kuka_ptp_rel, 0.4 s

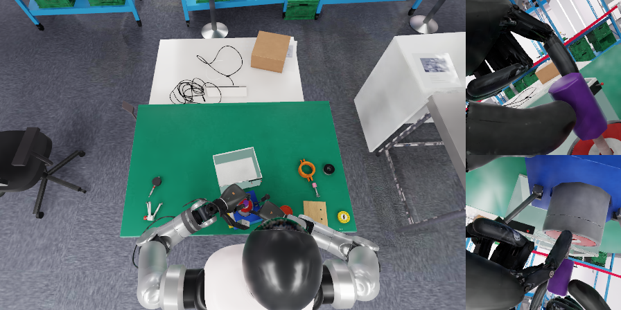R joints -21 -32 67 -100 64 -5 -1, 261 -49 122, 29 45 -84, 49 69 54, 75, tips 36 108 137, 47 163 149, 30 99 79, 7 105 80, -18 110 73. L joints -33 21 -58 -108 -68 -30 -1, 311 7 193, 22 -22 -95, -70 64 -31, 21, tips 75 -130 89, 90 -128 135, 48 -91 76, 27 -99 79, 11 -103 74. Camera 51 53 1287, 42 0 -91, -4 -100 -2

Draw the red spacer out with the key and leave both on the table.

R: PTP_REL {A1 0.01, A2 -0.08, A3 -0.10, A4 -0.09, A5 0.02, A6 -0.41, A7 -0.03}
R: GRIP(79.9)
L: PTP_REL {A1 -11.30, A2 -0.59, A3 -4.25, A4 15.46, A5 3.21, A6 16.34, A7 -25.36}
L: GRIP(0.0)
